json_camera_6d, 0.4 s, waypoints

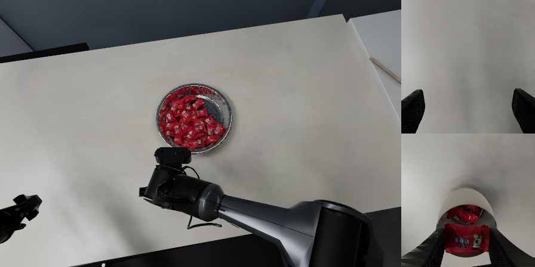R -54 154 641, 3 30 95, 100 1 -3, 41. L -413 178 577, -11 -10 99, 81 -58 3, 84. Camera 760, -1 -31 -95
{"right": {"position": [-0.054, 0.154, 0.641], "rotation": [0.018, -0.953, 0.302, 1.000, 0.009, -0.030], "gripper": 0.041}, "left": {"position": [-0.413, 0.178, 0.577], "rotation": [-0.571, -0.809, -0.144, 0.814, -0.580, 0.034], "gripper": 0.084}}

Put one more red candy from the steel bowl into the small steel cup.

{"right": {"position": [-0.052, 0.164, 0.646], "rotation": [0.006, -0.947, 0.321, 1.000, -0.002, -0.023], "gripper": 0.036}, "left": {"position": [-0.413, 0.179, 0.577], "rotation": [-0.561, -0.816, -0.138, 0.821, -0.570, 0.035], "gripper": 0.084}}
